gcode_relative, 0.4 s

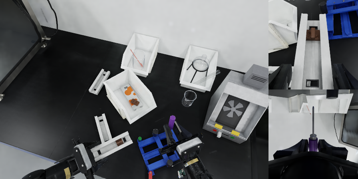R 436 -68 172, 77 64 -2, -64 77 -1, 18. L 285 154 118, 71 -51 -48, -68 -68 -28, 47. Camera 171 -8 790, 51 16 -84, 30 -95 1

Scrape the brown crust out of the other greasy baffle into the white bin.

T1 G91 G1 X-0.2 Y-0.5 Z-0.3 A0.0 B0.3 C-0.2 S0.0
T2 G91 G1 X24.8 Y20.9 Z32.3 A6.8 B-1.3 C6.7 S3.7
